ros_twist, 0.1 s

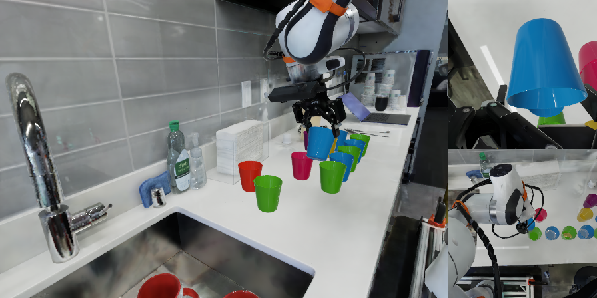R 339 -219 183, -23 -25 -94, 96 -24 -16, 78. Camera 103 470 375, 63 -71 -31, -75 -66 -4

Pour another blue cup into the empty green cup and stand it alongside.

twist: {linear: {x: 0.006, y: -0.004, z: -0.001}, angular: {x: -0.02, y: 0.00, z: 0.02}}
gripper: {position: 0.037}
